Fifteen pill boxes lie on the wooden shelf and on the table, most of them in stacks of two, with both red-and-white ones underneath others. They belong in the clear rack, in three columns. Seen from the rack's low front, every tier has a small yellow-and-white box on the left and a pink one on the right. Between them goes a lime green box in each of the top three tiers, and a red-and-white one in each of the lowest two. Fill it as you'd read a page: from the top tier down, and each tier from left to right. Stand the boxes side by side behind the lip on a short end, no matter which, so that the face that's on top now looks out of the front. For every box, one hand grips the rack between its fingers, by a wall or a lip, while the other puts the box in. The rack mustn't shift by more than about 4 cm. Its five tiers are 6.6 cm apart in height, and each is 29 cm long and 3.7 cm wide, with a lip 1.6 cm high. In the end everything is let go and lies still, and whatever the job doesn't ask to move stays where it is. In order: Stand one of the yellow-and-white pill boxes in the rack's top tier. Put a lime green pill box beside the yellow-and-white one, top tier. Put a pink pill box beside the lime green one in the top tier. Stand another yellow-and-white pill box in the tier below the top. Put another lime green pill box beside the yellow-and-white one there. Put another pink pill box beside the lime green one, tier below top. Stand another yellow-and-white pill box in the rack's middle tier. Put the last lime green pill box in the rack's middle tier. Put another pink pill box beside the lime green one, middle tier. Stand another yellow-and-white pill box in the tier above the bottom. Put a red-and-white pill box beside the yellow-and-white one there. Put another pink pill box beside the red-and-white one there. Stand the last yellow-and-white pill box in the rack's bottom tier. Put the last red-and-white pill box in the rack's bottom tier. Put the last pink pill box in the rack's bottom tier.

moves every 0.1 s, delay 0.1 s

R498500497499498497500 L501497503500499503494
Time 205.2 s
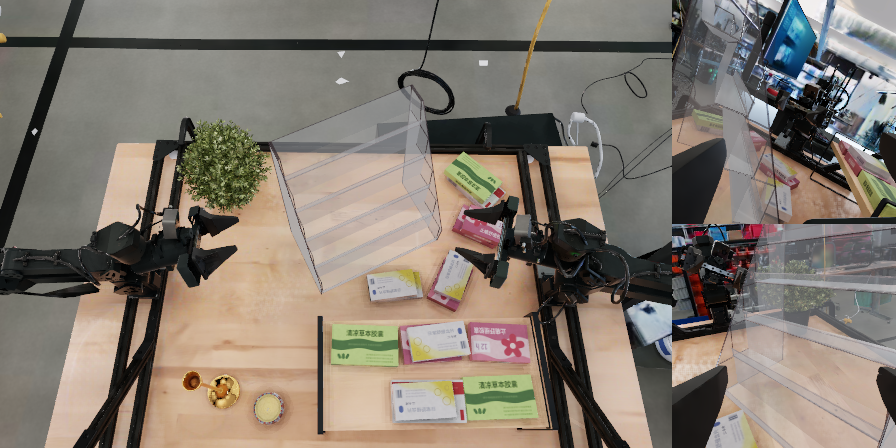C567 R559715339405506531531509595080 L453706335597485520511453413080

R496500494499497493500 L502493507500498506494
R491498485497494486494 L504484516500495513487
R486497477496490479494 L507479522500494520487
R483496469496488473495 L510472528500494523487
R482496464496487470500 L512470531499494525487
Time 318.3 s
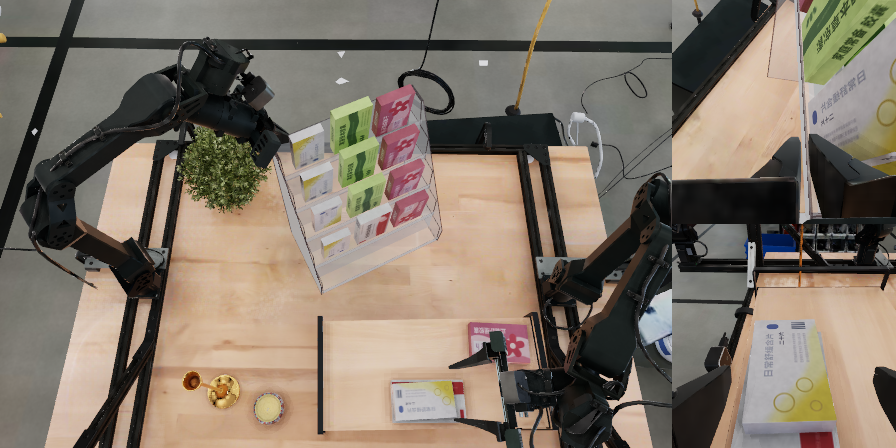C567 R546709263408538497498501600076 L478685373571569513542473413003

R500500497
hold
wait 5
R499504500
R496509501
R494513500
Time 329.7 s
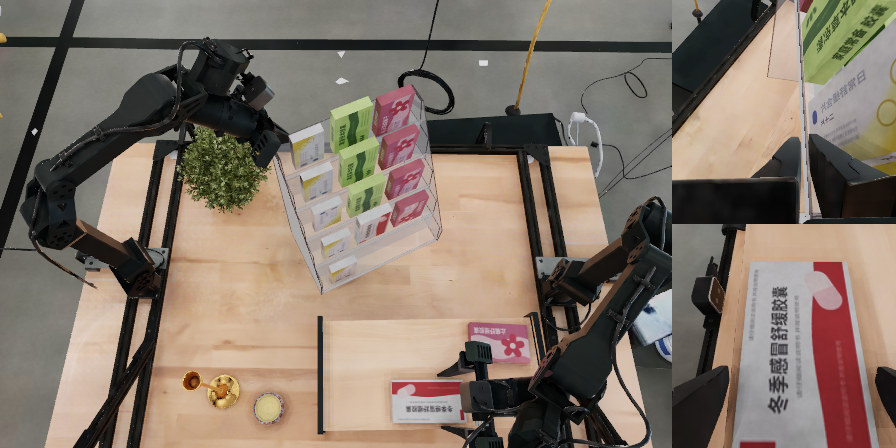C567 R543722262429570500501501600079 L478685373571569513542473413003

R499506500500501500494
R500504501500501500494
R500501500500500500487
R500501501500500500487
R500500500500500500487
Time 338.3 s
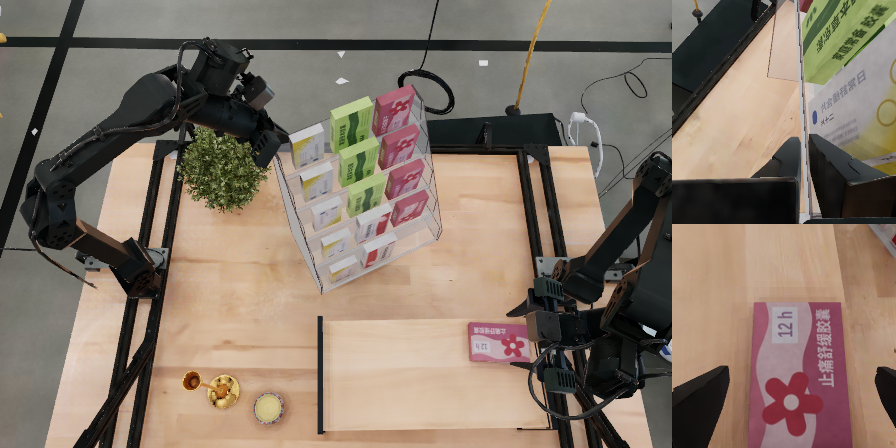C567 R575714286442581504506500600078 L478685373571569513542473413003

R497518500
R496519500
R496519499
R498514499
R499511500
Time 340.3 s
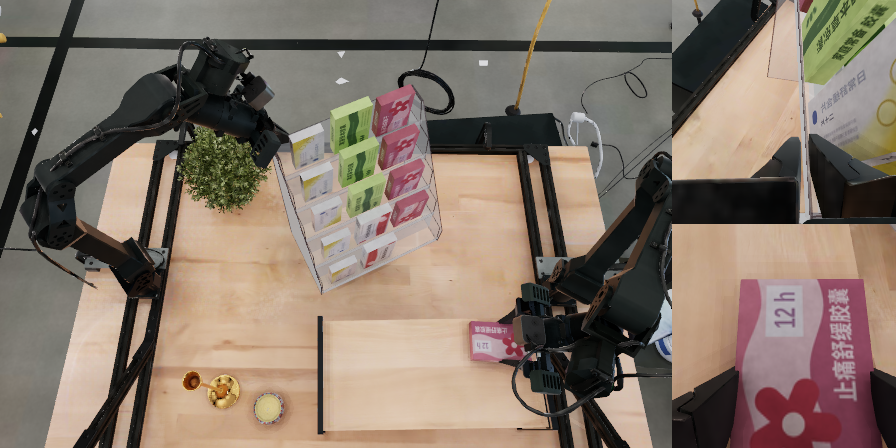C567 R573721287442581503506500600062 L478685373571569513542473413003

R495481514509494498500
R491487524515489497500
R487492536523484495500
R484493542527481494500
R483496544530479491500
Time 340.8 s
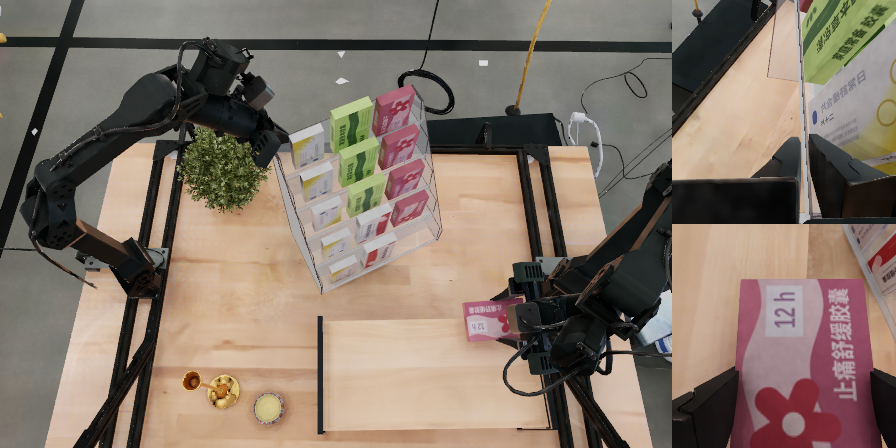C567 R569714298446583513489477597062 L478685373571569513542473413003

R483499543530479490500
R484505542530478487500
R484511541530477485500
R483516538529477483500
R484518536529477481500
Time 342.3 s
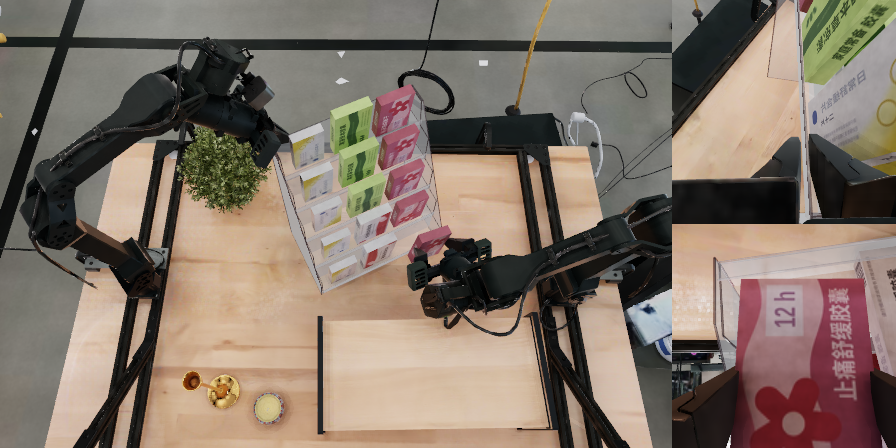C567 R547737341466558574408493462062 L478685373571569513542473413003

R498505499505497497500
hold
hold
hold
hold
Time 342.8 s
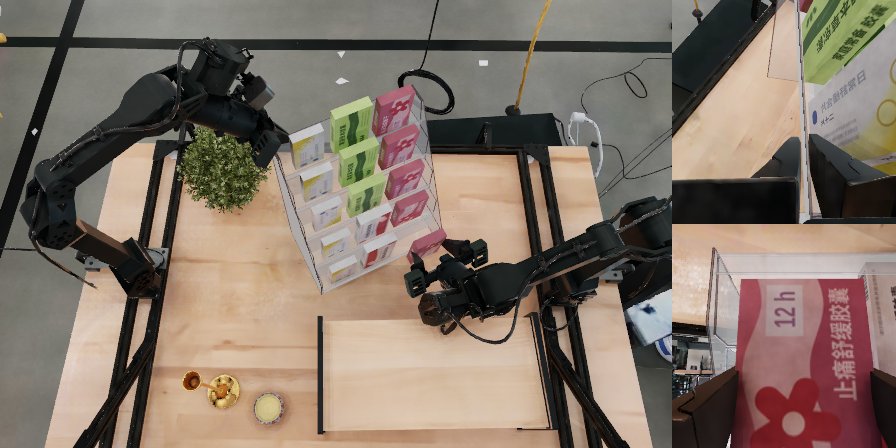C567 R546739341465554576409500458062 L478685373571569513542473413003

R498501506
R495501512
R491501518
R490502520
R491508519
R492513516
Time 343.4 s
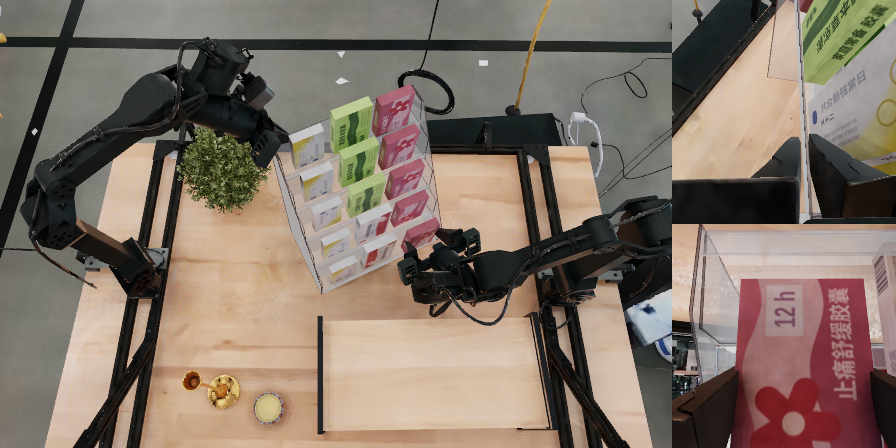C567 R543740348465555576409500458062 L478685373571569513542473413003

R495517509
R497519503
R499517499
R500512500
R500506500500500500515
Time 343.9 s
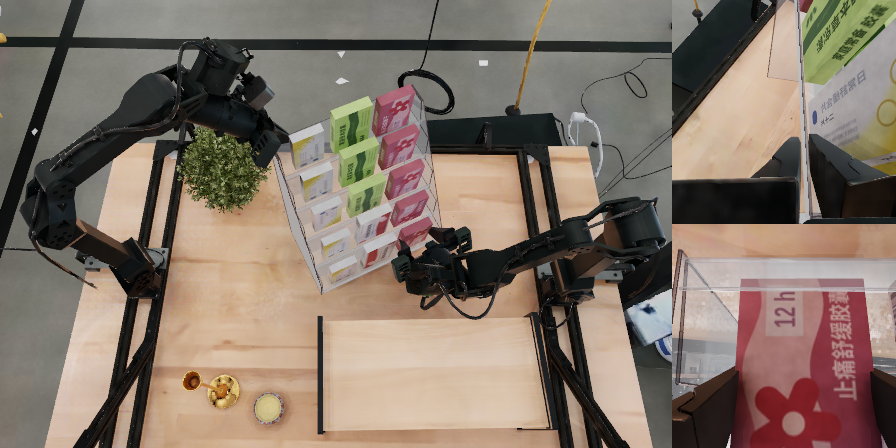C567 R541748351465555576409500458062 L478685373571569513542473413003

R500502500500500500515
R500501500500500500511
hold
hold
hold
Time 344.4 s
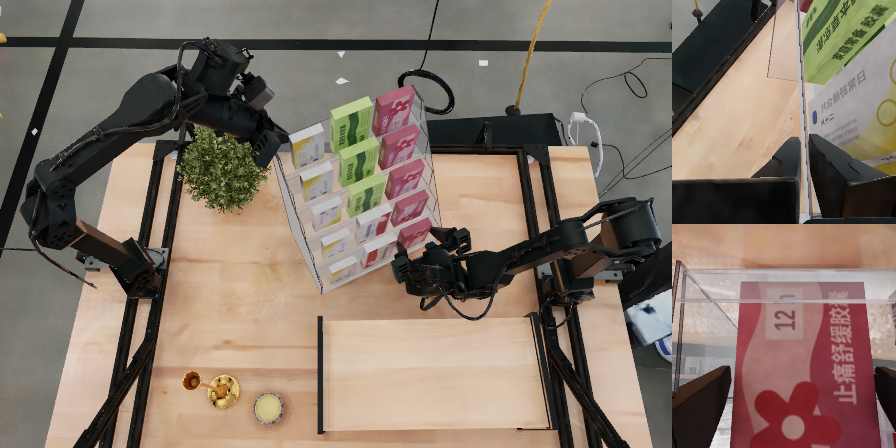C567 R541749351465555576409500458076 L478685373571569513542473413003

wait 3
R503497495 L500500500500501501514
R505492490 L500501501500500501505
R508484482
R511477478
R509462484 L499500500500500500509
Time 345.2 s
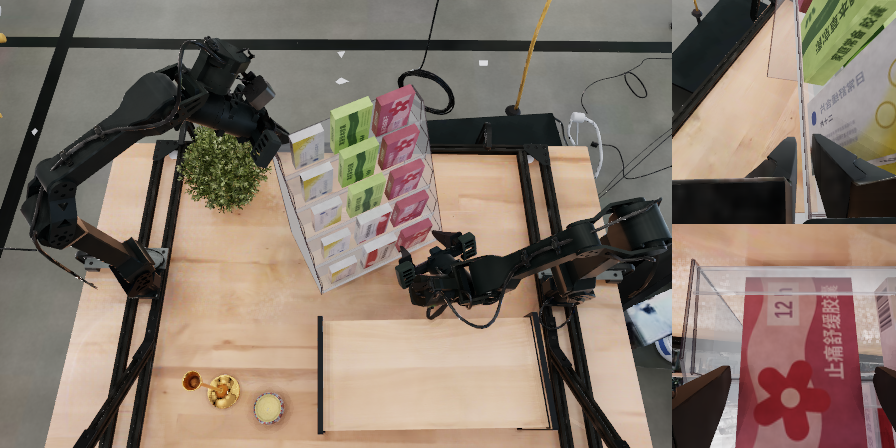C567 R544745346465555576409500458076 L478685373571569512541473413006

R506450492 L499501500500500500509
R504444497 L497495501500500500506
R504445497 L495492501
R503460499 L489481500
R501475500 L484477499
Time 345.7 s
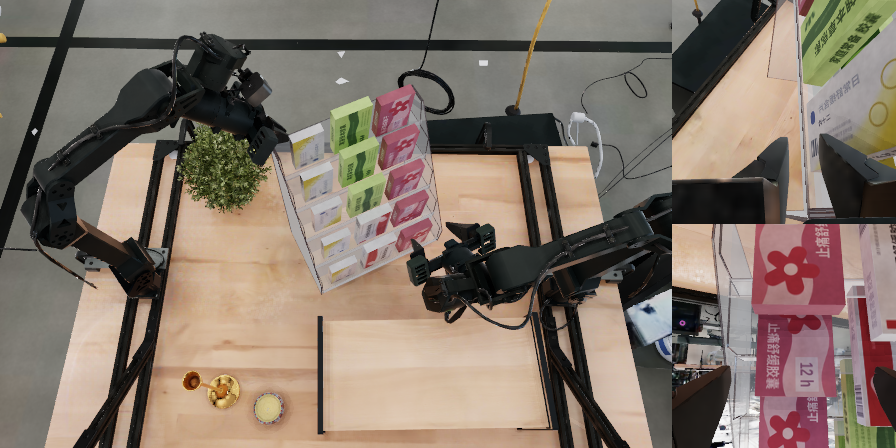C567 R546721342465555576409501458076 L476682373571569512541473413014

R500490499 L479474498
R500495499 L478475497
L482481497
L486487497
L493495499
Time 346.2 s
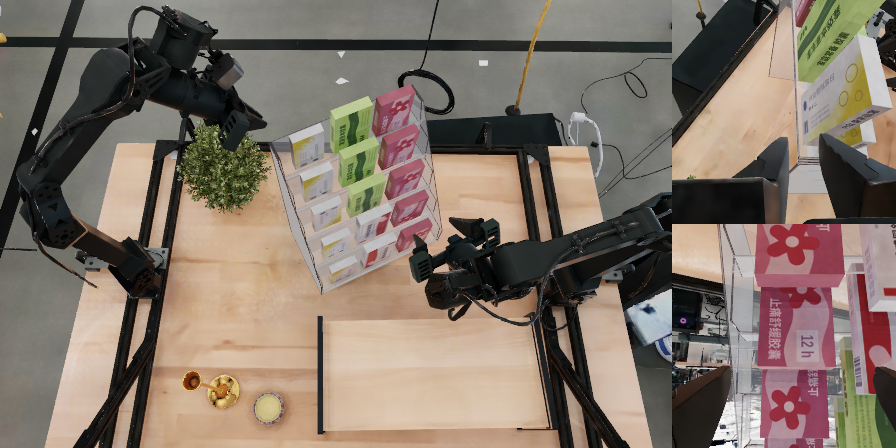C567 R546717342465555576409501458076 L467671372571569512541473413014

L498497500
hold
hold
hold
hold
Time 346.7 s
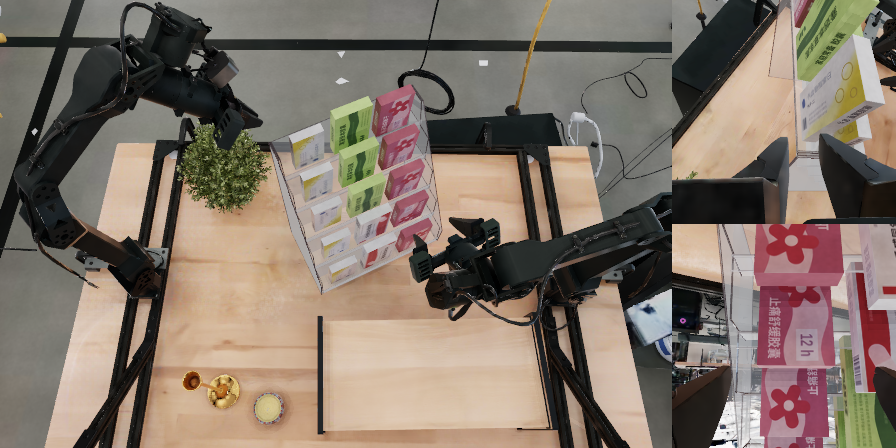C567 R546717342465555576409500458076 L466670372571569512541473413014

hold
hold
hold
hold
hold
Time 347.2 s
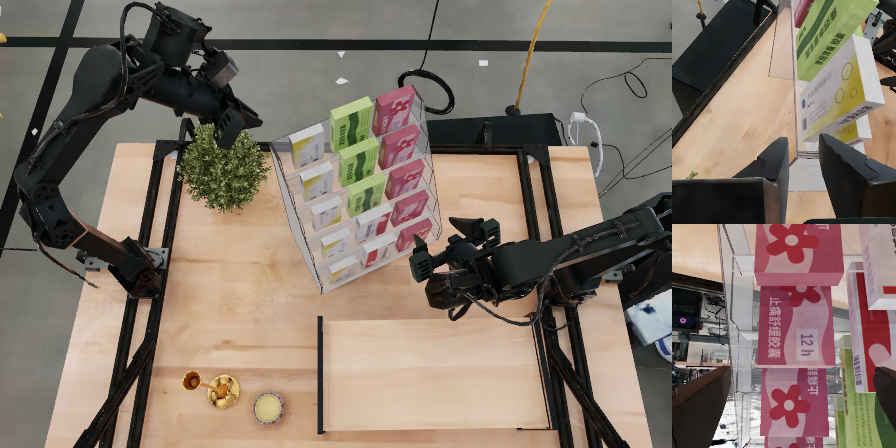C567 R546717342465555576409500458076 L466670372571569512541473413014

hold
hold
hold
hold
hold
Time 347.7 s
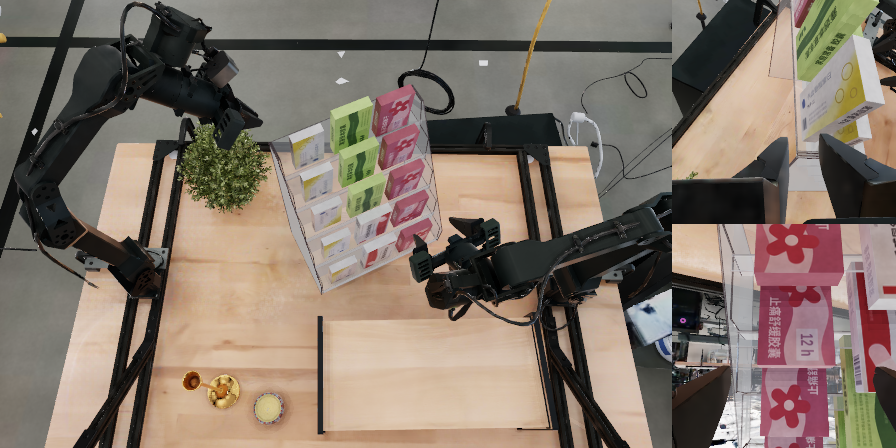C567 R546717342465555576409500458076 L466670372571569512541473413014

done
